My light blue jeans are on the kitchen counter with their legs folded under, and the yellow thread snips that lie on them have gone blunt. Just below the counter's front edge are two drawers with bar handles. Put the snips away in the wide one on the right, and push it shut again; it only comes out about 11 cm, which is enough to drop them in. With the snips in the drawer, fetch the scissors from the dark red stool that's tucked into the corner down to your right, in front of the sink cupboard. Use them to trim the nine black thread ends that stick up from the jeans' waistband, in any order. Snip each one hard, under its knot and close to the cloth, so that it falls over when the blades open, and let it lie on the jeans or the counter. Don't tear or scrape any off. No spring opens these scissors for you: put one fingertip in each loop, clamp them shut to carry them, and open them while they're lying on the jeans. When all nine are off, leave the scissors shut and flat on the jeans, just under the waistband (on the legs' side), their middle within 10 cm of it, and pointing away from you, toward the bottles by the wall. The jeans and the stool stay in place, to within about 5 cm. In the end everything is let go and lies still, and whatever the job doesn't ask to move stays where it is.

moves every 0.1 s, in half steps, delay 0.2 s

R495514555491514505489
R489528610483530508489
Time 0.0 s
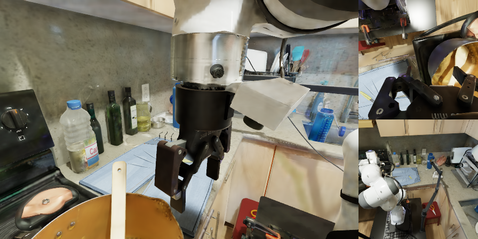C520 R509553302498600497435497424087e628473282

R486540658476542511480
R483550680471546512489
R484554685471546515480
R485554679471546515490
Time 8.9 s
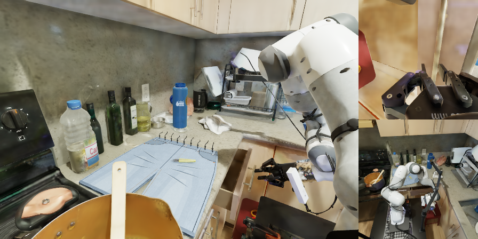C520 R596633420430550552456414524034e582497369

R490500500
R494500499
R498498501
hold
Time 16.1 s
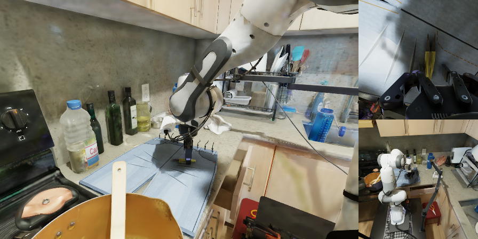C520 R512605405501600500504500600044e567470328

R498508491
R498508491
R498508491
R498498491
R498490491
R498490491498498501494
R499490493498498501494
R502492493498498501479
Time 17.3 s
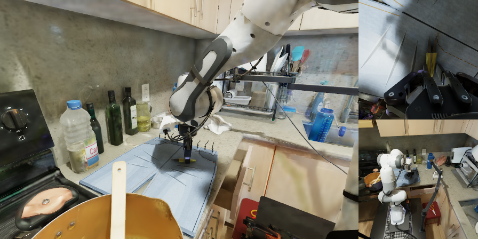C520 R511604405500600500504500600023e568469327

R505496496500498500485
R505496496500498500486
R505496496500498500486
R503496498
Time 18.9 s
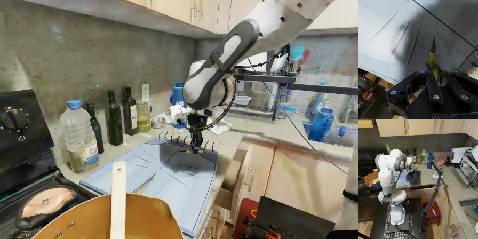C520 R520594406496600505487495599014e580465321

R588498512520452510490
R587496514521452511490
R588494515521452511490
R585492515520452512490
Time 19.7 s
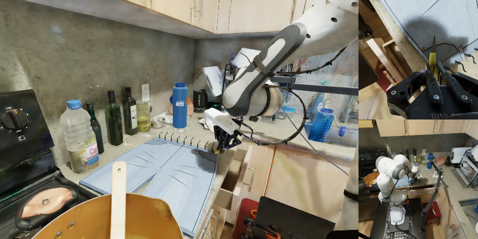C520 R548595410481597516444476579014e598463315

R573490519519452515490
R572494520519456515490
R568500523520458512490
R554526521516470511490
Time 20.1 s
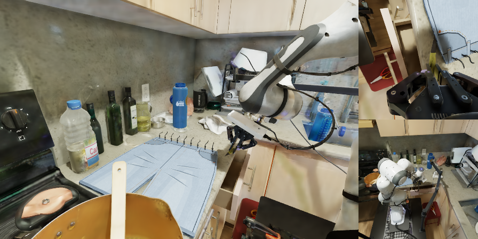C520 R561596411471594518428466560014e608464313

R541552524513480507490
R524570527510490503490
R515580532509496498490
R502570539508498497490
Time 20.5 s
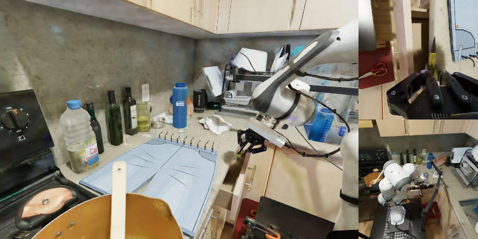C520 R569602411462591517422458546014e616467317

R497556548509500495490
R499524554510502497490
R506500556510504497490
R514484557512506499490
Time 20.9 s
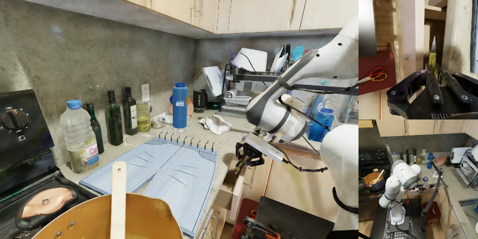C520 R568616409461591515420459544014e617471330

R520478558512506499490
R520476555512506499490
R519476554512506499490
R514480545509504498490
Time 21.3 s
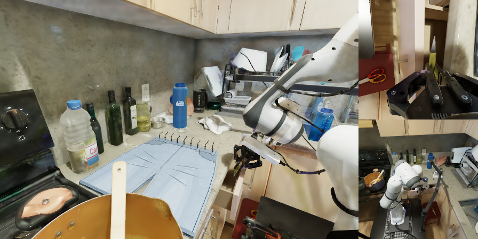C520 R567617410461591515420459544014e617472333

R509486528506502498490
R505494513
hold
hold
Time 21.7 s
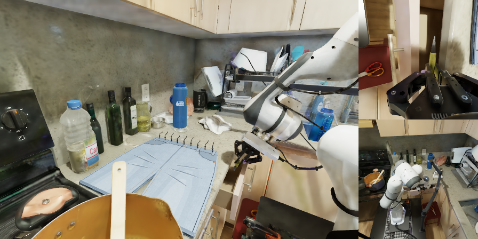C520 R569615416462590520421457544014e618472334

hold
hold
hold
hold
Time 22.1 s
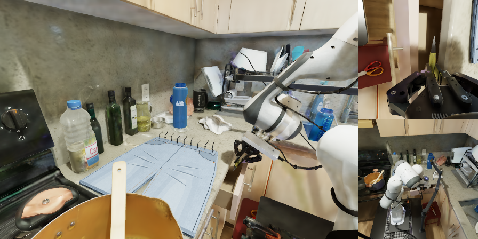C520 R569615416462590520421457543014e617472334

hold
hold
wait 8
R498500501498500501514
R498500501498500501513
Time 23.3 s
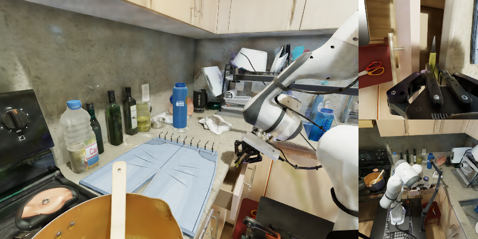C520 R569615416463591520420458543014e617472333

R498500501498500501513
R498500501498500501505
hold
hold
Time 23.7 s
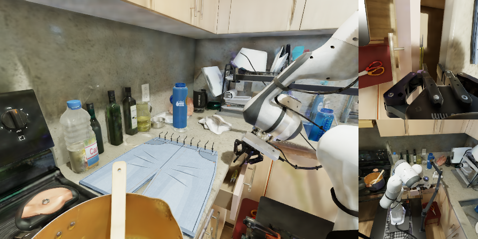C520 R569615416463591520420458543027e617472334

hold
hold
hold
hold
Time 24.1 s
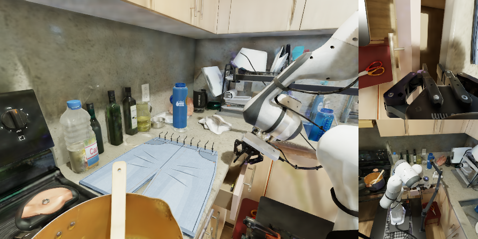C520 R569615416463591520420458543027e617472334

hold
R499494498
R502492499
R508476494
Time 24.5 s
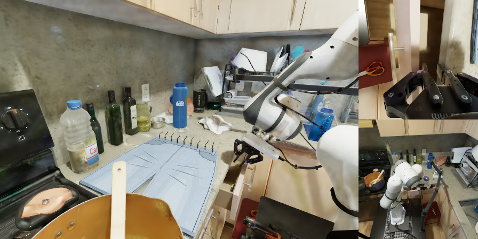C520 R569615416463591519420458543027e617472333

R517460489
R527450486
R534448481
R528470478
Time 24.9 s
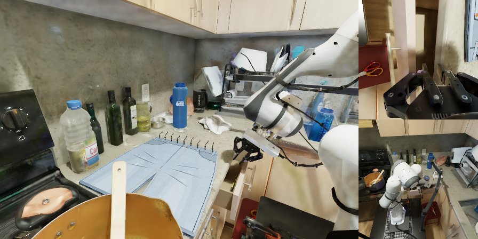C520 R569611417461590519421456544027e617471330

R521490478
R511504479
R505506481
R505506484
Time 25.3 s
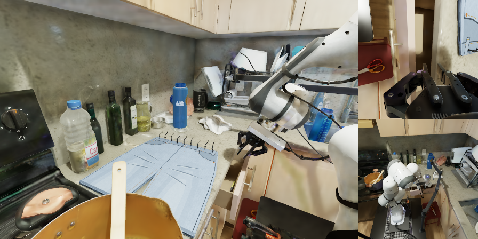C520 R572605416461590520421457544027e615468323

R506506485
R506506488
R504504492
R502502496
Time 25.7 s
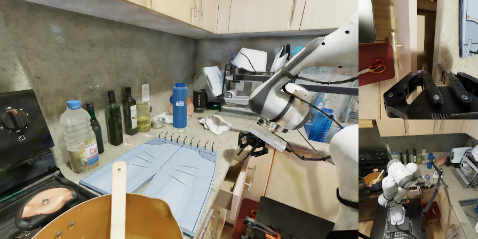C520 R572605415462591519421458544027e614467322

hold
hold
hold
hold
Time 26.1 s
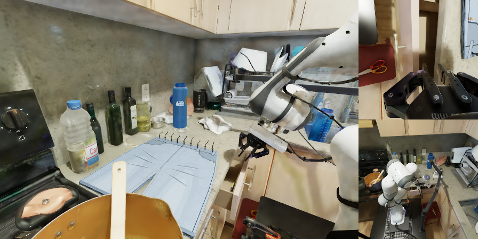C520 R573606414463591519421458544027e614467322

R503500500e502500499
R512500499e496498495
R523504494e488494494
R536508487497500500500e475492491
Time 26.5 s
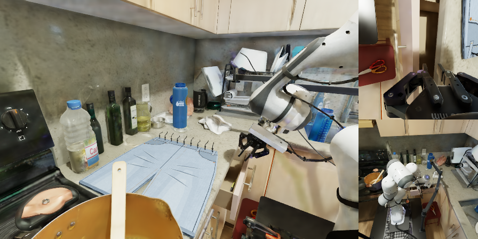C520 R573606414462591519420458544027e614467322

R545512480496500501500e464488493
R549514475494498502500e452486494
R550514473495498506500e442486497
R547514476499498508500e434488503
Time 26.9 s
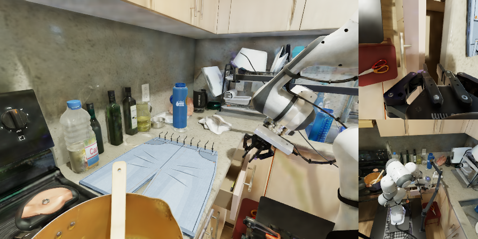C520 R578607412461590519421457544027e612466321

R543512484503498510500e430490511
R538510493506498511500e426494519
R533510500510500513500e428498528
R527510509514500512500e430502534
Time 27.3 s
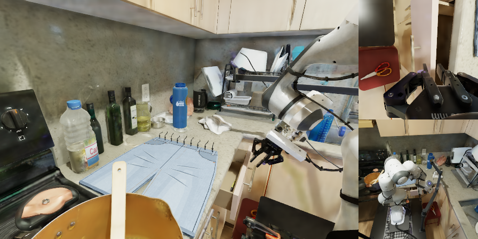C520 R584609407456588519424452544027e605465320

R526510518517502512500e437506539
R526510523520502510500e444508541
R524510527522504508500e452510543
R521508530519504505500e460512539
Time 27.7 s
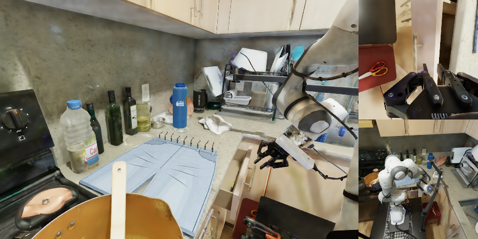C520 R588611407450582527429443541027e597465323

R517506528515502503500e469510535
R513504523511502501500e477508526
R509500518507500502500e484506518
R504498512
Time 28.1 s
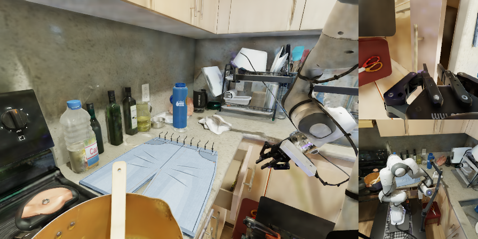C520 R591612410448577536432437537027e592466328

R503496510
R500496510
R500496510
R501496507
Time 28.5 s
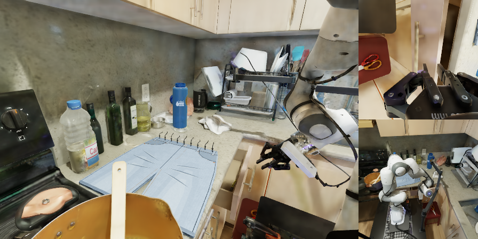C520 R592613410448577537432436536027e590466330

R501498504
hold
hold
hold
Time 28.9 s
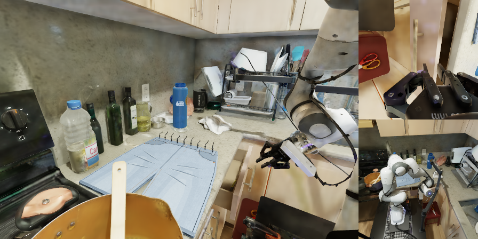C520 R592612411447576538432435535027e590466330

hold
R512538509506504505489
R523576520511506511489
R540614525514508512481
R554644524513506507490
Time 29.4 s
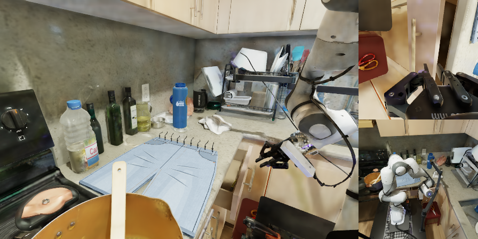C520 R591612413445573541436432534019e588468334

R542642525509504505486
R525626526506502505495
R497586528503498500495
R473548534
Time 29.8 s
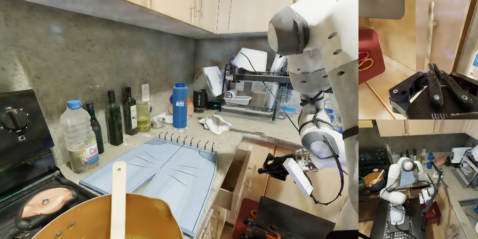C520 R596628416442564550443424531002e579482355

R453518537
R441500538
R431496539
R416494545
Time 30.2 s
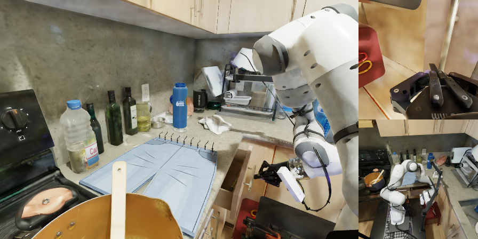C520 R593637420441563551444423529000e575492364

R403490551
R395488554
R407484547
R421482539
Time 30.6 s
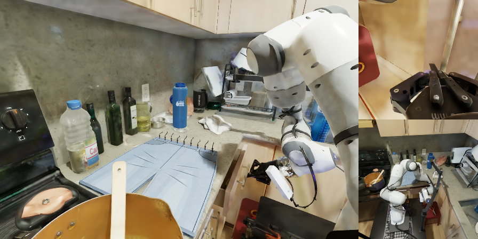C520 R584638426442563551442424529000e571493363

R439482530
R452482523
R464482515
R473482511
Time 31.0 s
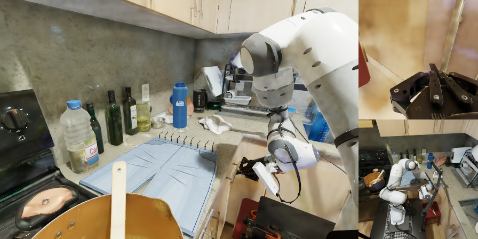C520 R574638431441563550442424528000e566493362

R479482509
R482482506
R482482506
R482482506
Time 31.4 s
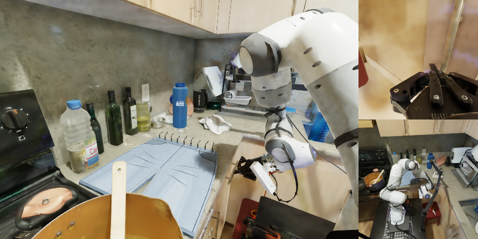C520 R573638432441563550442424528000e565493362

R484482505
R487482503
R492482503
R497484502
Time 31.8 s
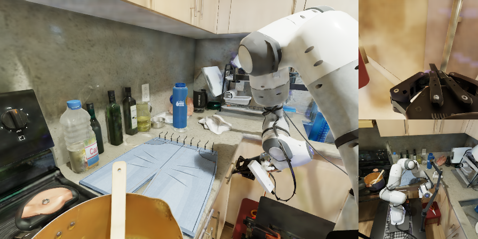C520 R571638432442565549442425531000e564493361

R500486500
R502490499
R503490500
R501492502
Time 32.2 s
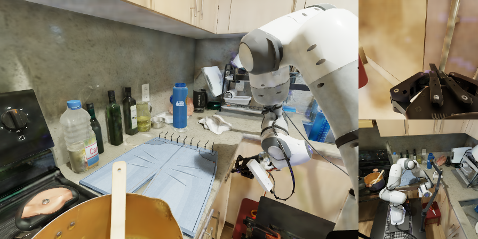C520 R570637432442565550442425531000e564492360

R501494502
R500494503
R500496503
R498496504
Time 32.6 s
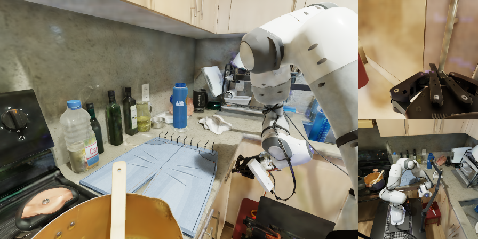C520 R571636432442564550442424531000e565491360

R498496504
R498496504
R498496504
R498496504
R498496504
R498498504
R498498504
R497500502
R494500502
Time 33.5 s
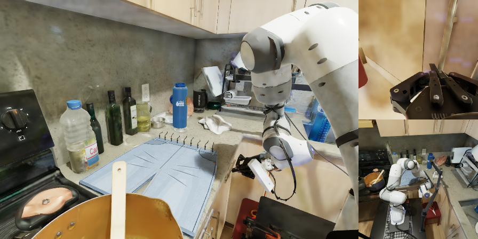C520 R571636432442564550443424530000e565491360

R494502502
R494502502
R522502498499496498514
R546500494499494496500
R574506501501482484518
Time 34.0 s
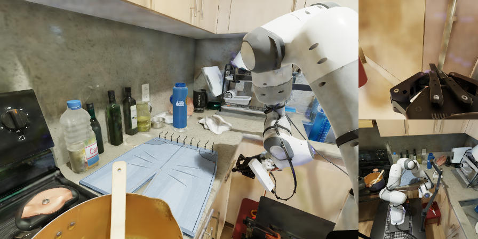C520 R571636432442563551443424530001e566491360

R590516508499470473508
R607538508495462458523
R616558503492458451518
R595570492490470457516
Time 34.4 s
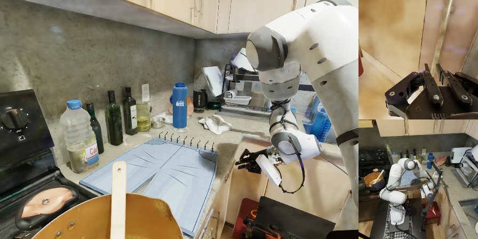C520 R578630436439563548438424521021e569490360

R570578483489482466506
R550582476486490473500
R541580471486494475500
R539574472486496478500
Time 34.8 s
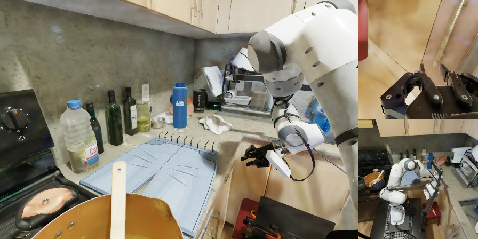C520 R587628439440568542428431510038e570491361

R538570473486496478500
R532564475488498481500
R522552480489498486500
R514538482493500491500
